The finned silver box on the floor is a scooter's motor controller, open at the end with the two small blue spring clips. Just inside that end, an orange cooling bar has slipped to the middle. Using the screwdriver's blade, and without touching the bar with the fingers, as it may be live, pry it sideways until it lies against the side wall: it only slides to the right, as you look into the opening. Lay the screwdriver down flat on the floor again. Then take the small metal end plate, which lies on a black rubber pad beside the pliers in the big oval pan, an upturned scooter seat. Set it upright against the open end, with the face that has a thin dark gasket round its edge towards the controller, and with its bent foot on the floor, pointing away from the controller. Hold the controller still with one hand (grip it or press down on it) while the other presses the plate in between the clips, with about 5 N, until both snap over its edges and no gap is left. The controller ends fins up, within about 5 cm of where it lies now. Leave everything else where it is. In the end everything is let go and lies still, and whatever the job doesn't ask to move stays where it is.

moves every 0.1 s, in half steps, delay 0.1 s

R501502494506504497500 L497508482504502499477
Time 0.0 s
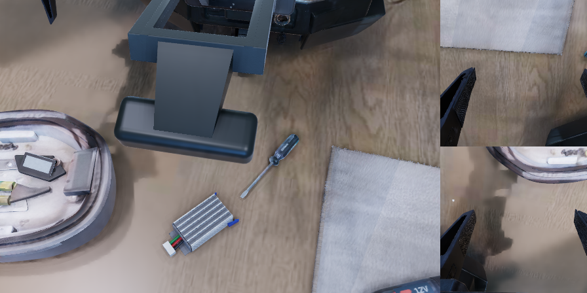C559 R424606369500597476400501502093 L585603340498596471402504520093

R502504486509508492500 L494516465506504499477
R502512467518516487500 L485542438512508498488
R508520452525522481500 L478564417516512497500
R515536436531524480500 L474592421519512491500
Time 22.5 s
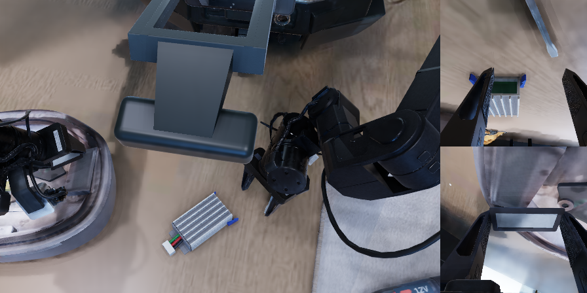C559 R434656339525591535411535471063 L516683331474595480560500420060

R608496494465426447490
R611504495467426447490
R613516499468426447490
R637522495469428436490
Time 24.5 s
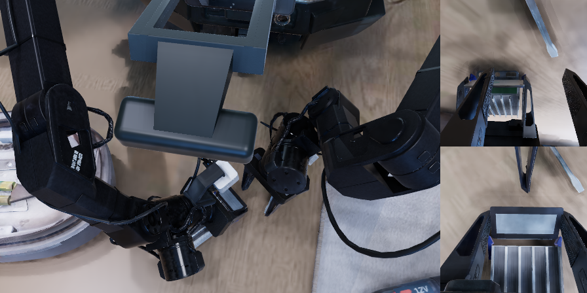C559 R504683334563562547560500420063 L516683331474595480560500420060

R489496496
R489496496
R493498497
R494500499
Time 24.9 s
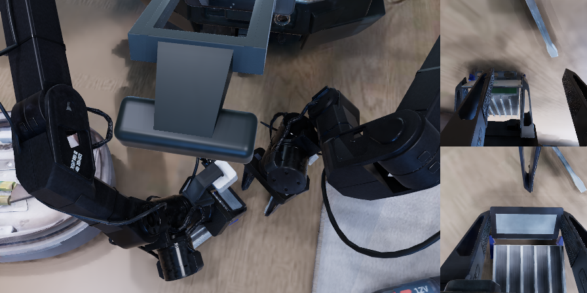C559 R504683334562562548560501420063 L516683331474595480560500420060

R498500498
R498500498
hold
R497496496500500500509
R497494494
R496492490
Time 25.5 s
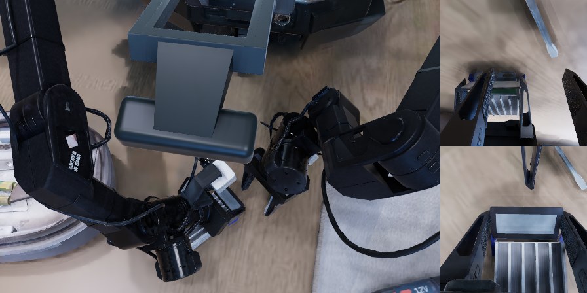C559 R503683334562562548560501420063 L516683331474595480560500420060

R494490491
R492488489
R490486488
R488488488
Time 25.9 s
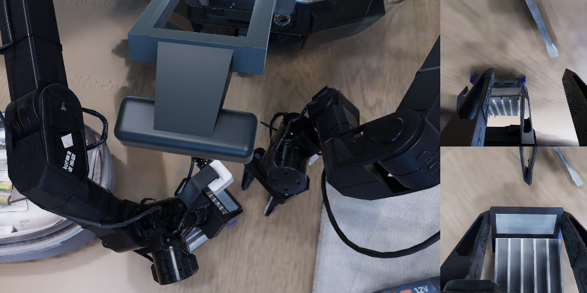C559 R502681332562562548561501420063 L516683331474595480560500420060

R488492488
R490494490
R492496491
R497498492
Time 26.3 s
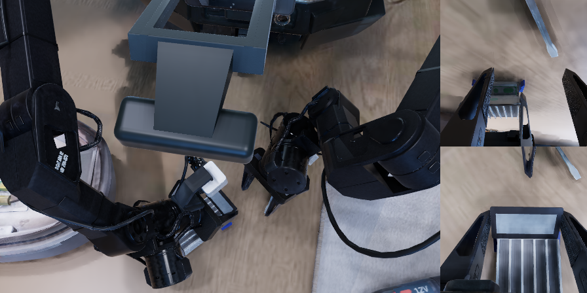C559 R499680331562562549561501421063 L516683331474595480560500420060

R499498494
R501498496
R501500496
hold
hold
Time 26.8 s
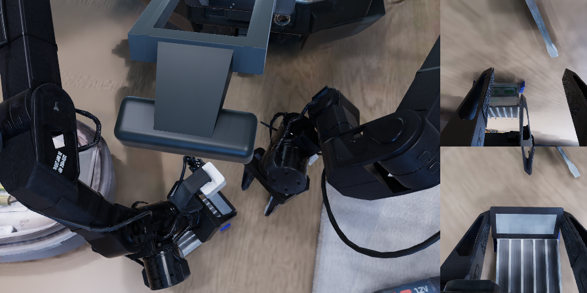C559 R499680330562562548561501421063 L516683331474595480560500420060

hold
hold
R502500500 L488498502498500502470
R504500501 L476496504497498505470
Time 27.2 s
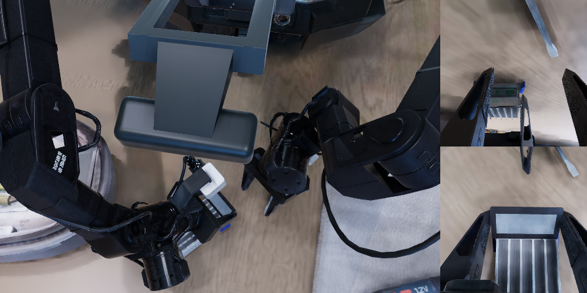C559 R499680330562562548561501420063 L515683331474594480561500420054

R507500503 L459492511495498507483
R507500503 L450490515495500507500
R506500501 L453492510495500505500
R504498499 L462492501497500505500
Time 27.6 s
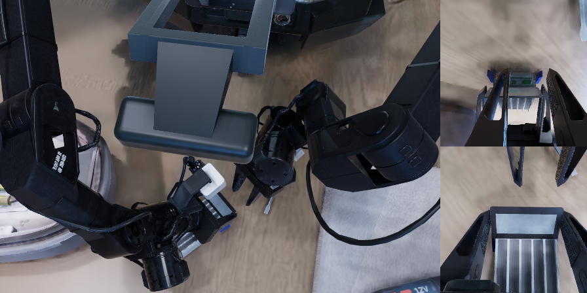C559 R499680330562562548560501420063 L508682333470593477561500421031

R504498501 L472494493
R505498503 L480496489
R505498503 L486496488
R505498503 L490494490
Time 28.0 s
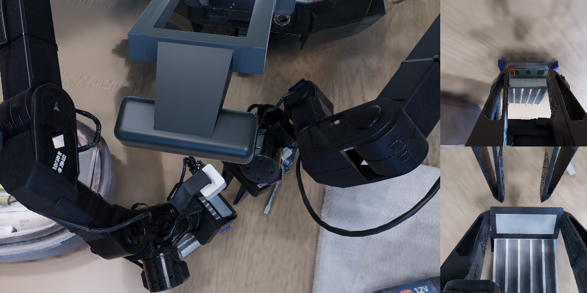C559 R499680329562562548560500420063 L503681333469592476561500421031

R502498502 L492492487
L489492486
L492492487
L492492489
